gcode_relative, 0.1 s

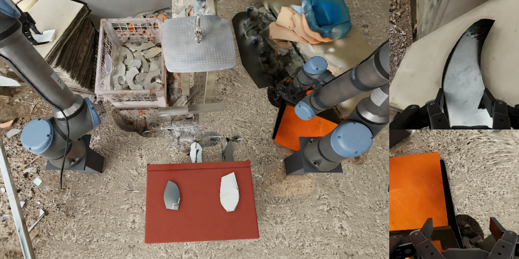R 300 -470 -373, 0 0 -100, 48 88 0, 87. L 544 774 -216, 1 -8 -100, 99 12 0, 60. Camera -257 13 656, 36 -1 -93, 1 -100 1

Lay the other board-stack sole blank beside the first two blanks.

T1 G91 G1 X0.0 Y0.0 Z0.0 A0.0 B0.0 C0.0 S87.6
T2 G91 G1 X0.1 Y0.1 Z2.3 A0.0 B0.0 C0.0 S19.0
